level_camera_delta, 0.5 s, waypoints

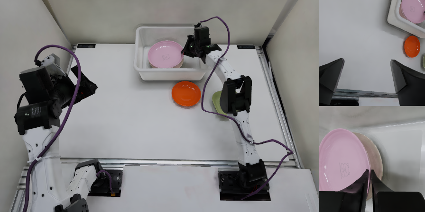R 131 791 745, -31 59 74, 91 42 5, 4. L -271 581 363, 7 59 81, 89 -41 22, 87. Camera 877, 0 89 46, 100 0 0

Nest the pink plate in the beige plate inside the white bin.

R501501509506496499496 L500500500
